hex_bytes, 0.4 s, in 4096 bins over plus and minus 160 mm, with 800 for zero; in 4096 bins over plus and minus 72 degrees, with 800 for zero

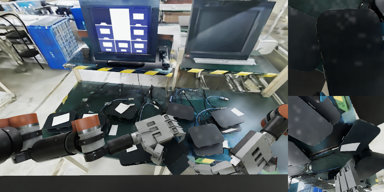R 299 547 175, -33 70 64, 94 19 28, 133, tips -101 -36 149, -159 -195 131, -128 -210 130, -101 -230 127. L 80 557 203, 0 100 -1, 57 1 82, 95, tips -103 35 147, -127 159 144, -95 170 143, -64 180 139. Base. Head 0 47. Camera 679, -1 73 68, 100 1 0

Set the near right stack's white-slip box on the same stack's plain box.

8BC41DA388C97CF72F0E1800800800800800800800800800800800800DF87017E17F77FD7FB6AA8008008008097F38018008008008008008008037FF805800800
